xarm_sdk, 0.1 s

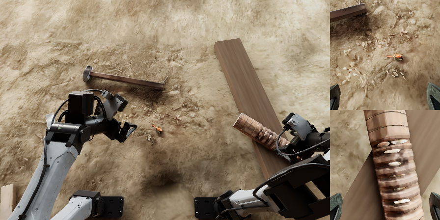R 211 -442 152, 24 30 -92, 68 -73 -6, 98. L 280 124 182, 43 -51 -75, -60 -78 18, 98. Camera 27 -22 853, 40 0 -92, 1 -100 0
right.set_servo_cartesian([211.3, -442.2, 151.5, -176.1, -22.2, 41.7])
right.set_gripper_position(850)
left.set_servo_cartesian([280.0, 123.7, 182.4, 166.2, -39.7, -29.0])
left.set_gripper_position(850)

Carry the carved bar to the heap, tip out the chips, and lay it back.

right.set_servo_cartesian([210.3, -463.0, 147.1, -179.5, -21.6, 48.8])
left.set_servo_cartesian([276.5, 114.8, 182.3, 164.5, -41.0, -31.0])
